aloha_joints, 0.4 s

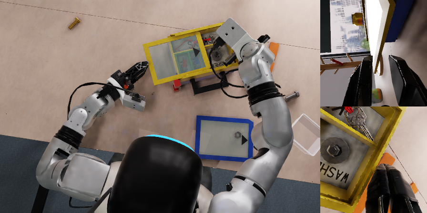R joints -84 -34 65 39 28 45 37, 426 -92 68, 46 21 -86, 83 -46 33, 0. L joints 3 36 -5 -10 59 -21 0, 298 127 66, 85 -50 -16, -15 7 -99, 19. Camera 56 7 920, 17 6 -98, 30 -95 0
[0.046, 0.632, -0.084, -0.179, 1.029, -0.365, -0.007, 0.23, -1.475, -0.598, 1.140, 0.679, 0.485, 0.778, 0.647, 0.00]

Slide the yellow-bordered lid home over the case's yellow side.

[0.030, 0.625, -0.088, -0.173, 1.031, -0.362, -0.015, 0.00, -1.475, -0.598, 1.140, 0.679, 0.485, 0.778, 0.647, 0.00]
